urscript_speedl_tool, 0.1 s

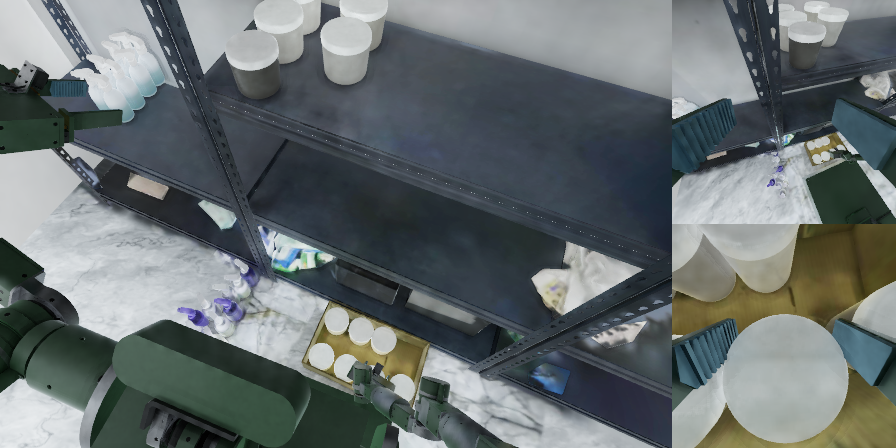R 144 1485 217, 23 90 38, 85 1 -53, 85. L -364 424 445, 53 56 64, 77 0 -64, 86. Camera 1578, 0 87 49, 100 0 0

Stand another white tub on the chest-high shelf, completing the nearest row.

speedl(in_tool([0.039, -0.003, -0.046, 0.00, 0.00, 0.00]), a=5) # right
rq_move(124) # right
speedl(in_tool([0.000, 0.000, 0.000, 0.00, 0.00, 0.00]), a=5) # left
rq_move(0) # left
